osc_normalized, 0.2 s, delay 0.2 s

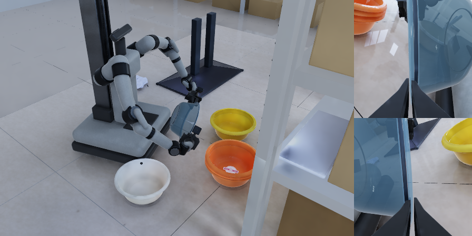R 399 -18 191, -22 96 -15, 89 13 -44, 4. L 328 234 209, 17 -96 -22, -86 -26 44, 3. Camera 830 -1457 1333, -28 78 -56, 94 34 0

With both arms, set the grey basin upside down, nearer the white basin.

[0.005, -0.051, -0.043, -0.072, 0.199, -0.055, 1.00, 0.008, -0.047, -0.055, -0.050, 0.194, 0.064, 1.00]
